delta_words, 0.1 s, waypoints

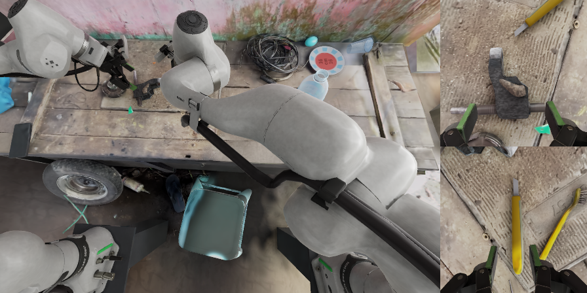R -153 612 421, -25 96 16, 59 2 81, 47. L -378 614 475, 36 93 10, 26 0 -97, 91. Camera 727, -3 96 28, 100 3 0

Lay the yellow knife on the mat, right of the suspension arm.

R right 1 down 4 away 1 tipaway 1 close 1 L down 3 near 1 tipaway 0 close 1
